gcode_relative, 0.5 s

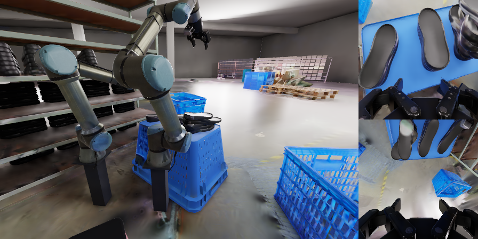R 254 -461 1052, 65 -23 -72, 52 83 20, 88. L 292 -158 622, 20 -24 -95, -77 -64 0, 87. Camera -783 -431 920, 94 10 -32, 10 -99 -1

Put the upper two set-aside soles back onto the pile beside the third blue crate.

T1 G91 G1 X0.0 Y0.0 Z0.0 A0.0 B0.0 C0.0 S87.6
T2 G91 G1 X-24.2 Y-29.7 Z2.9 A1.7 B2.0 C2.1 S87.6
